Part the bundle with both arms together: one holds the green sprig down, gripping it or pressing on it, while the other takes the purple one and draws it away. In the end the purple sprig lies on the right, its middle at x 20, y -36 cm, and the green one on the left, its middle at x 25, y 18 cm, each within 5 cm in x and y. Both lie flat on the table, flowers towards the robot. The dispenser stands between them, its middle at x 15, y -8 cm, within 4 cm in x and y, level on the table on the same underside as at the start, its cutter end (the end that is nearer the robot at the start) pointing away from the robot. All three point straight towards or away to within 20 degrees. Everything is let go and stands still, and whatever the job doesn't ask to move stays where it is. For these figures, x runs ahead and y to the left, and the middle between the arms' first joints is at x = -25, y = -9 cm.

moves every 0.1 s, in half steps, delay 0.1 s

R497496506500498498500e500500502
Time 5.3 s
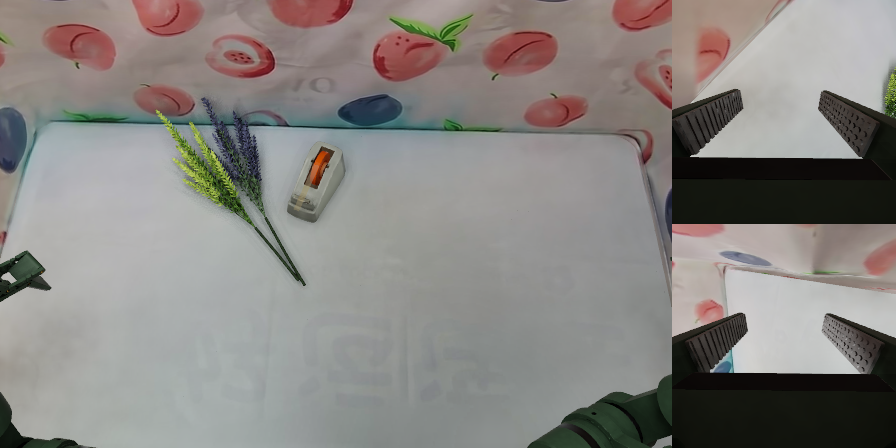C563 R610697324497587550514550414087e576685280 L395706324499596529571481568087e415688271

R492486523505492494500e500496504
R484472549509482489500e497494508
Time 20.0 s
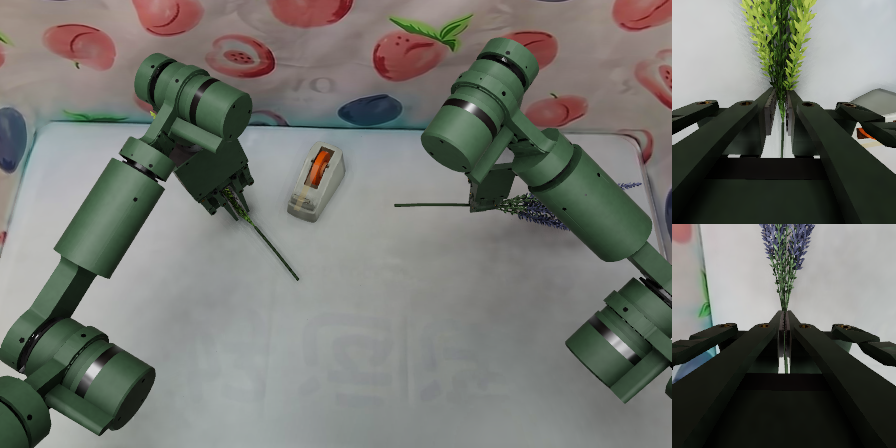C563 R552705361513599511499511401001e586660309 L462727372511599508577487562011e428658297

R538516497490564501499e507490509
R535516493492562499499e509490509
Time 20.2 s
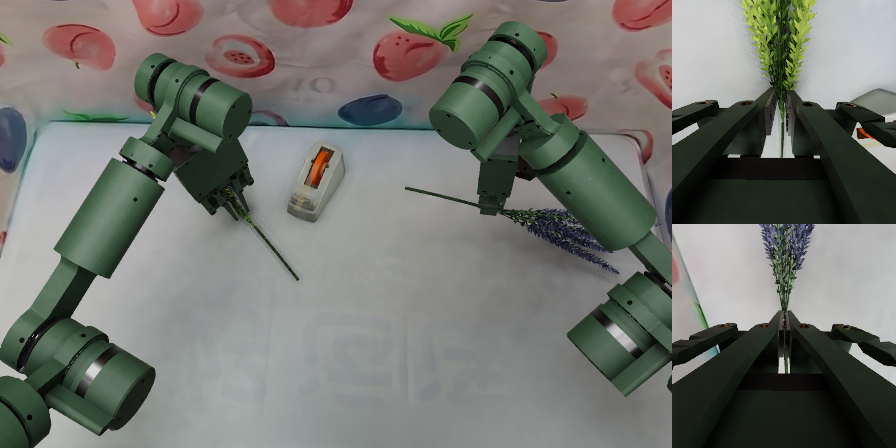C563 R557707361514599504475507404001e586659310 L462727372511599508577487562011e428658297

R531514491492560499499e509492509
R529512491490558499499e507492507
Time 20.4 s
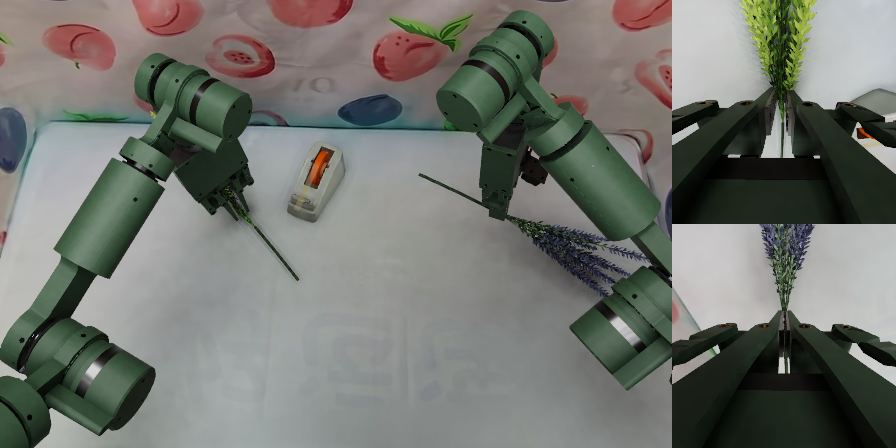C563 R560708360514599497453505412001e587658311 L462727372511599508577487562011e428658297

R527512490490554497499e505492507
R523510488492550495499e507494507
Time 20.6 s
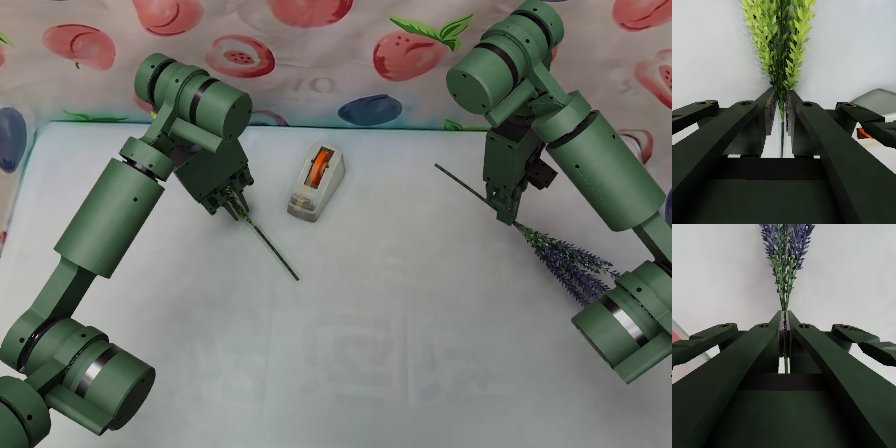C563 R563710359514599491435502424001e588657312 L462727372511599508577487562011e428658297

R521510488492548495499e507494507
R519508488492544495499e506494505
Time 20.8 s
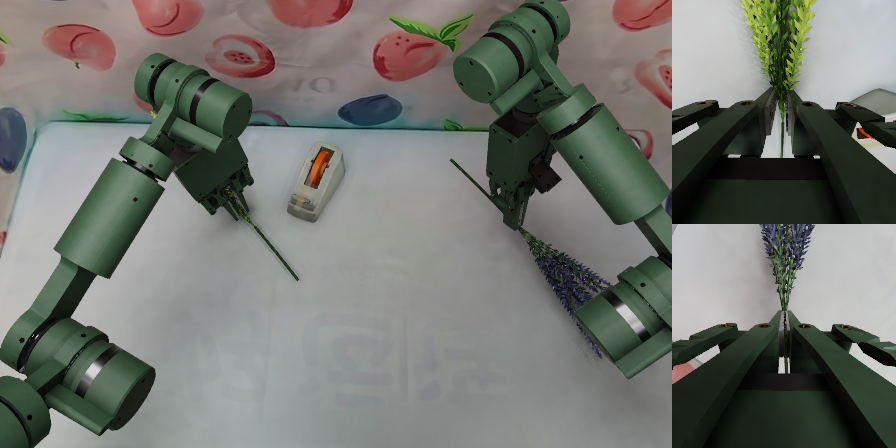C563 R566711357513598485421501438001e588656313 L462727372511599508577487562011e428658297

R517506487492538495499e506494505
R513506489492534495499e506494505
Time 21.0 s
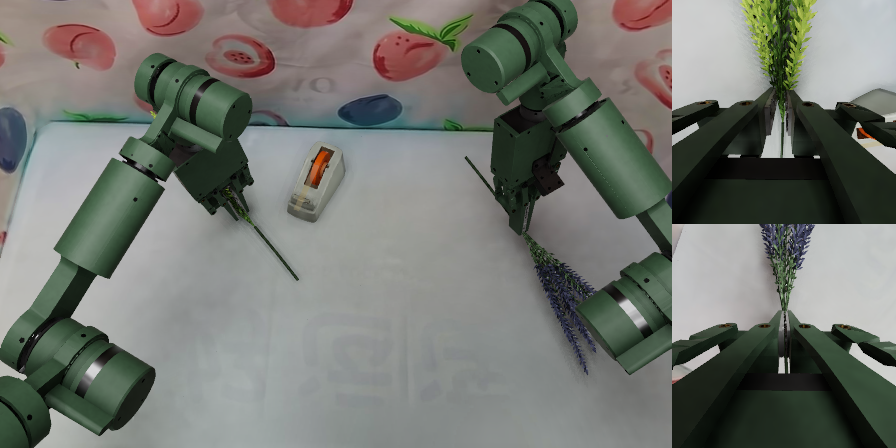C563 R568712356512597480412501452001e589656313 L462727372511599508577487562011e428658297

R511506491494530495499e504496504
R509504491496526496499e504498502
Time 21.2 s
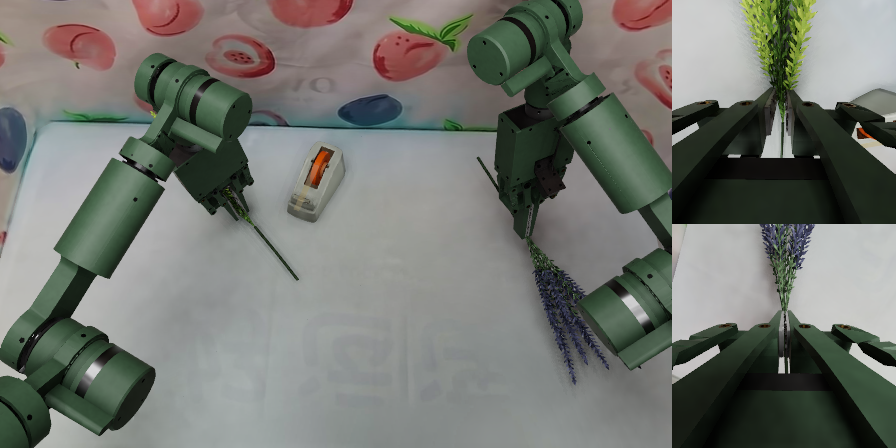C563 R569712355511596476407502463001e590655314 L462727372511599508577487562011e428658297

R507502493496520496499e504498502
R505502494496512498499e502496502
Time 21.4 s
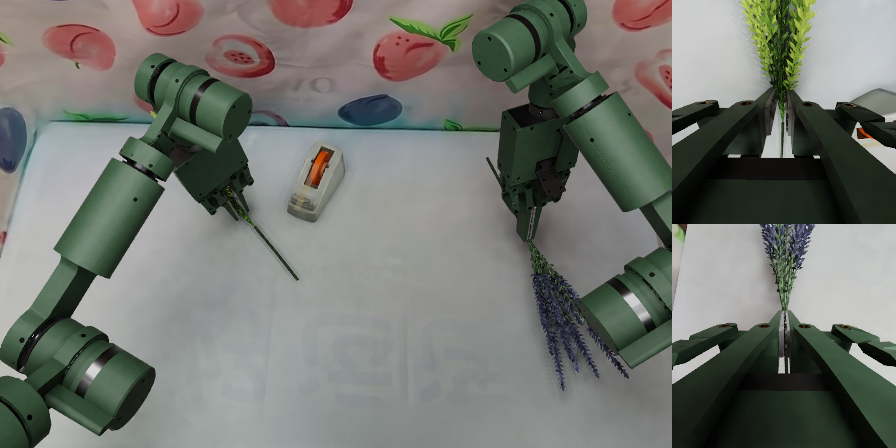C563 R570713354511596474404503472001e590655314 L462727372511599508577487562011e428658297

R504500498498508500499e502498502
Re500500500
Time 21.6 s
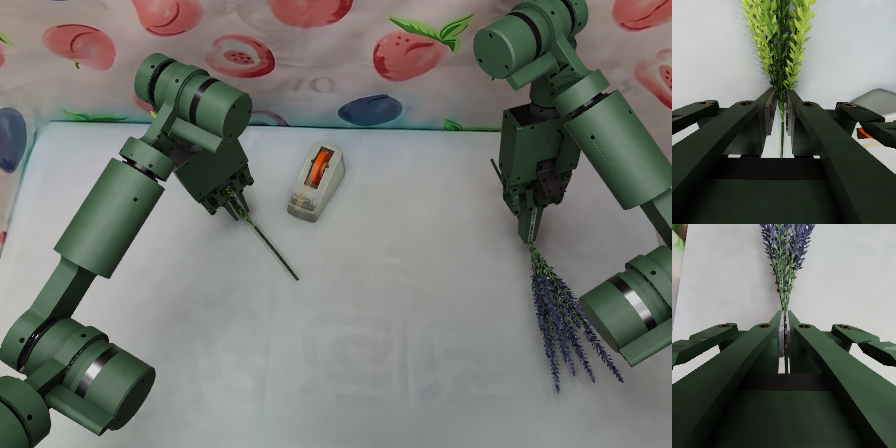C563 R570713353510596472403503475001e590655314 L462727372511599508577487562011e428658297

hold
hold
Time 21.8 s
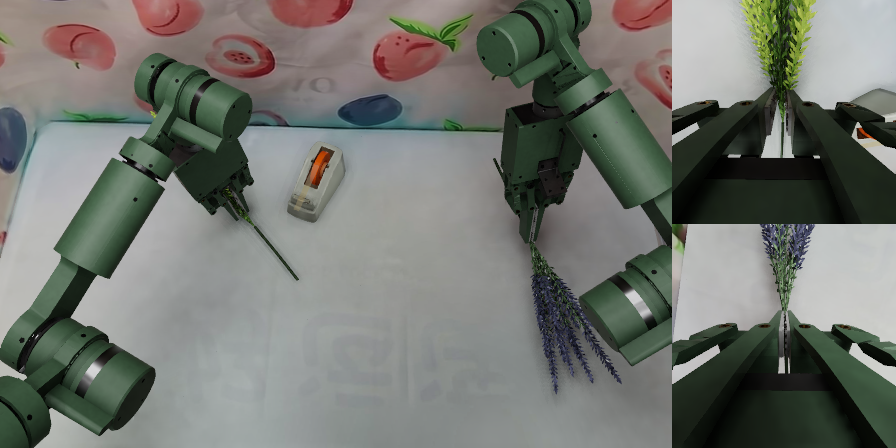C563 R570713354510596472403503477001e590655314 L462727372511599508577487562011e428658297

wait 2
R500510504 L494492495
R499520508 L490482495
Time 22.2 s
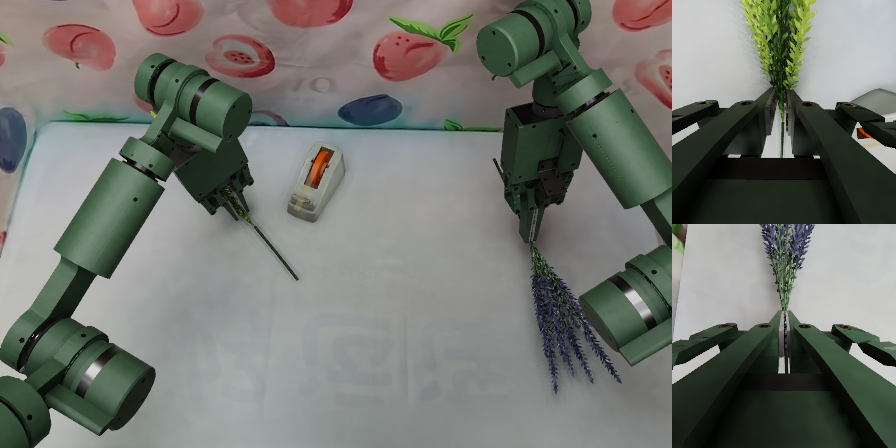C563 R570713354510596472403503477001e590655314 L462727372510599508577487562011e428658297

R499522508 L487482493502514500490
R499522508 L483484490502530502490
